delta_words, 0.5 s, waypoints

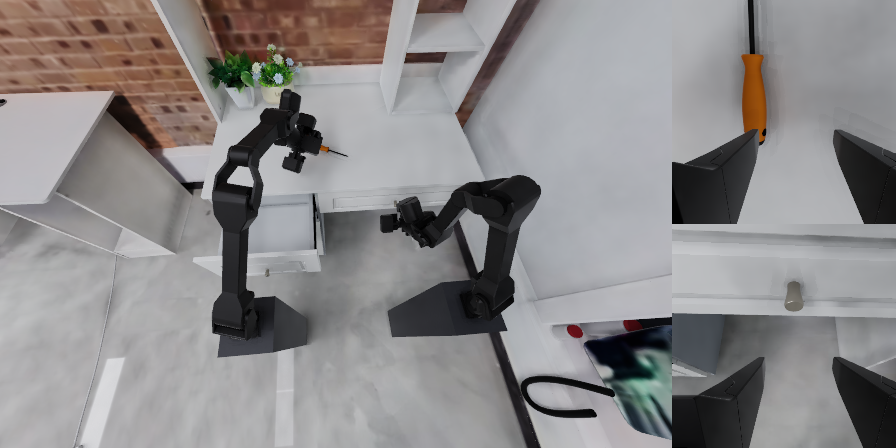R 248 759 410, -3 74 67, 100 -3 8, 46. L -106 610 603, 21 87 45, -32 50 -81, 49. Camera 666, 0 89 45, 100 0 0

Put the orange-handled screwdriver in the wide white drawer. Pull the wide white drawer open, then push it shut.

R open 1 L right 29 down 32 away 53 tipaway 10 ccw 1 tipright 1 close 7
